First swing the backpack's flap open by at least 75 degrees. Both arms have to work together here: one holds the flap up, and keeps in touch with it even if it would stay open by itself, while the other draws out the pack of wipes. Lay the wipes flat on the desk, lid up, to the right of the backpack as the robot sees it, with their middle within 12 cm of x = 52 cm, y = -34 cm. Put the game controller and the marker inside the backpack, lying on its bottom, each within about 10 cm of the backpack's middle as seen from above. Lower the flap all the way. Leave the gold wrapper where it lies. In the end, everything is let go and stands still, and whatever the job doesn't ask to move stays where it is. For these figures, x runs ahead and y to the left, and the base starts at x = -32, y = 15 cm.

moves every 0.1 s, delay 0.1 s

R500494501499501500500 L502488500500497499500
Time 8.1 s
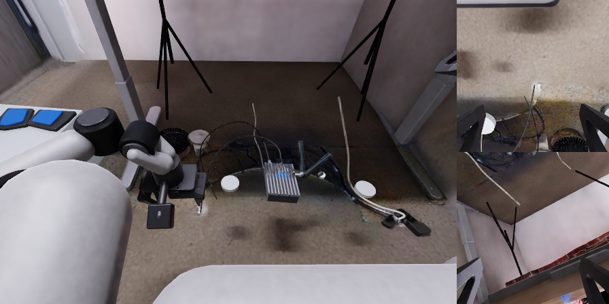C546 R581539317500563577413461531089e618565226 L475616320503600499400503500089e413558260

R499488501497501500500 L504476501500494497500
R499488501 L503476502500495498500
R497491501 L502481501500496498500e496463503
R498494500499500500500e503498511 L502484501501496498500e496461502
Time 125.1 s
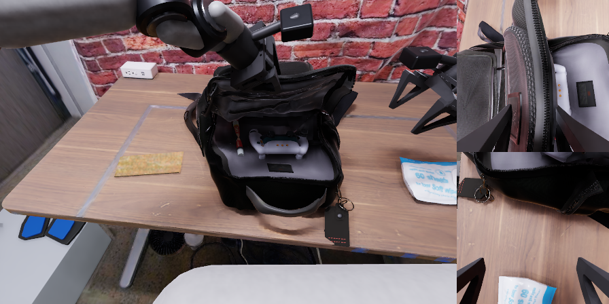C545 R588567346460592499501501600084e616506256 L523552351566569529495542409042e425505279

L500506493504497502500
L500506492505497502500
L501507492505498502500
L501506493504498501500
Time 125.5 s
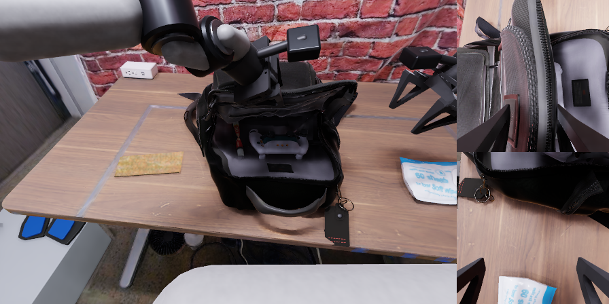C545 R588567346460592499501501600084e616506256 L524555347563570533496545411042e425505278

L500506494504498501508
L500508495504498502508
L500510495504498502500
L501509495504498501500
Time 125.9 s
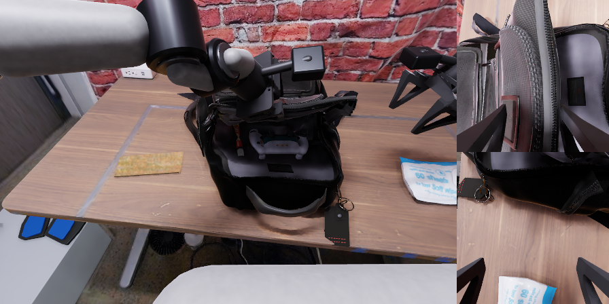C545 R588567346460592499501501600084e616506256 L524560344561570537496549413049e425505278

L502509494504498501500e505493499
L502510494504499501500e506492500
L504505495505499501500
L503504498505499500508
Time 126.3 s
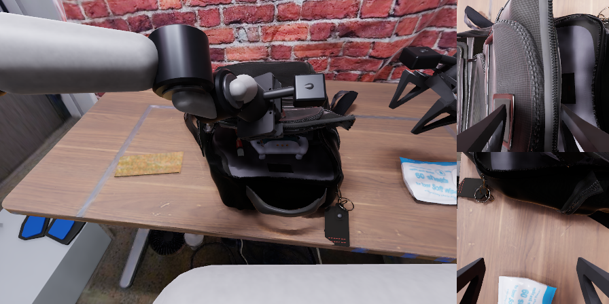C545 R588567346460592499501501600084e616506256 L524565341558570541497552415049e426505278

L503509496504499501508
L502511496503498501500
L503511496503499501500e508496505
L503511496503499501500e509495505
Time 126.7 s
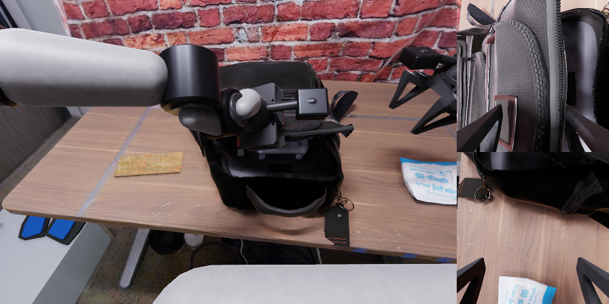C545 R588567346460592499501501600084e616506256 L525571338556570544497555416057e427506280

L503508499504499501500
L502505501504498500500
L500509501503498501508
L500511501502498501508
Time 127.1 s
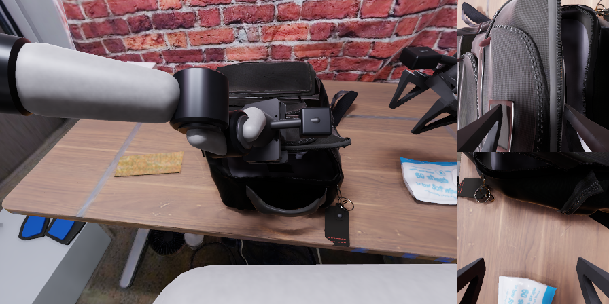C545 R588567346460592499501501600084e616506256 L526575336554570547497557418060e429506282

L500513500
L500513501502498501500e506502508
L499513502502498501500e507503508
L500509502
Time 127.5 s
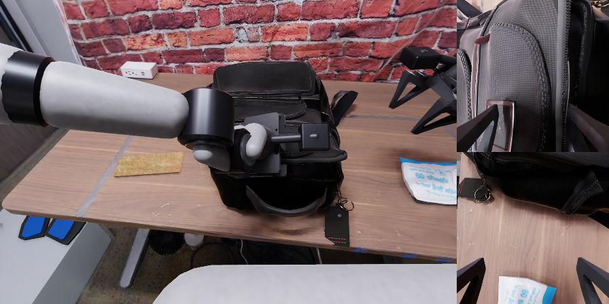C545 R588567346460592499501501600084e616506256 L526581335553570548497558418064e430509285

L499509503503498501505
L500511504504498501505
L500513503503499501500
L500511502
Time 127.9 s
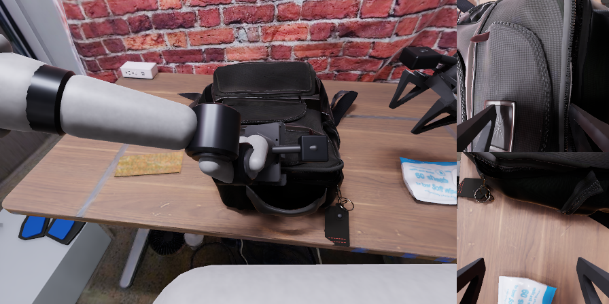C545 R588567346460592499501501600084e616506256 L526586335551570550498559420069e432511287

L496503499503498500500
L493497496503498500500e493504496
L490486492501499500500e488495486
L486479489
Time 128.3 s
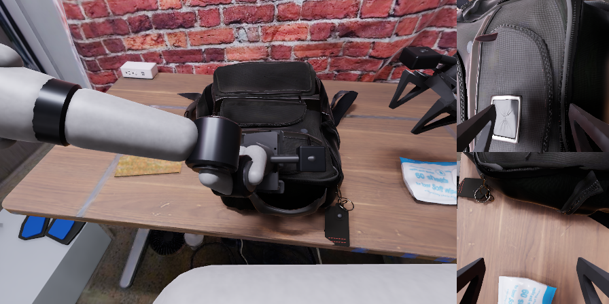C545 R588567346460592499501501600084e616506256 L525587333551569551498561421069e431512287

L481468492493500499500
L479462494487501497500
L478458500487500496500
L480463498487500497500
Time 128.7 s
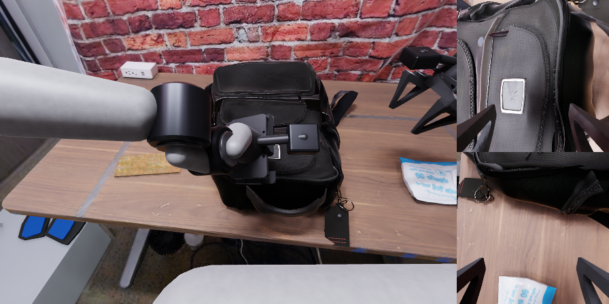C545 R588567346460592499501501600084e616506256 L517574328554575539498547412069e424503272

L488478499493500498500e499481473
L495490502e502488488
L498498502
L501498502
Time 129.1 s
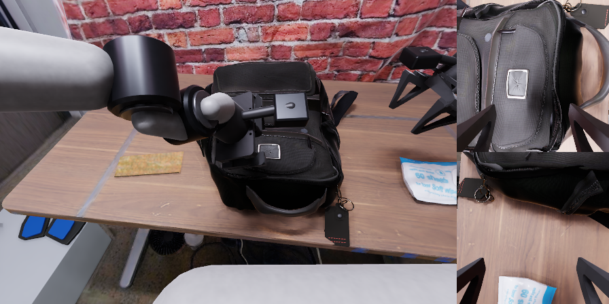C545 R588567346460592499501501600084e616506256 L514569328555577534498541409069e423498264

L501498502
L500498502
L500497502
L500498501
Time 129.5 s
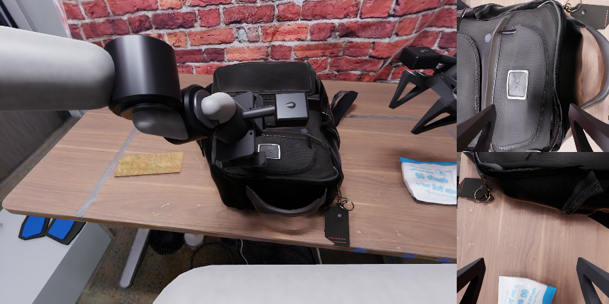C545 R588567346460592499501501600084e616506256 L515569328555577534498541409069e423498264

hold
hold
hold
hold
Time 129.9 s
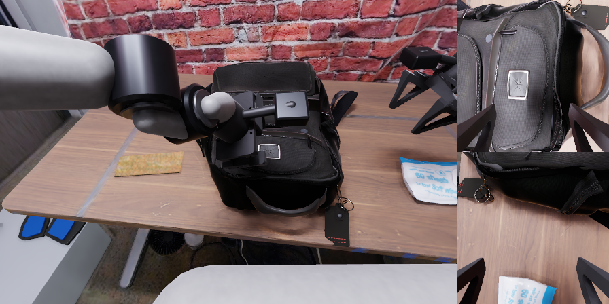C545 R588567346460592499501501600084e616506256 L515569328555576534498541409069e423498264

hold
hold
hold
hold
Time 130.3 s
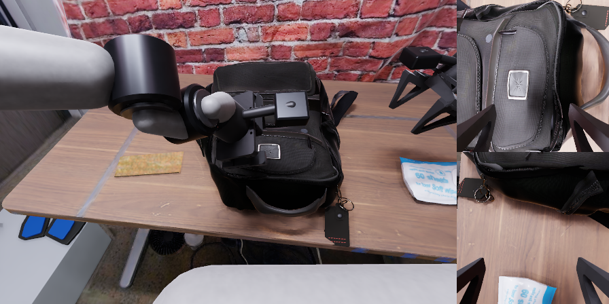C545 R588567346460592499501501600084e616506256 L515569328555576534498541409069e423498264

hold
hold
hold
hold
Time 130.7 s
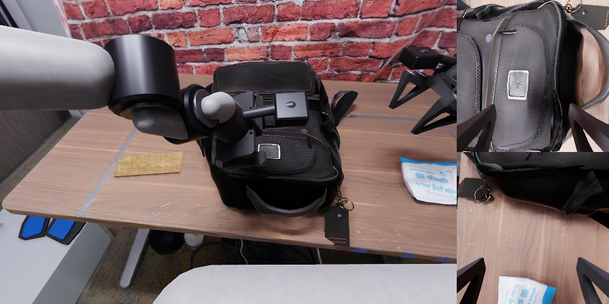C545 R588567346460592499501501600084e616506256 L515569328555576534498541409069e423498264

done
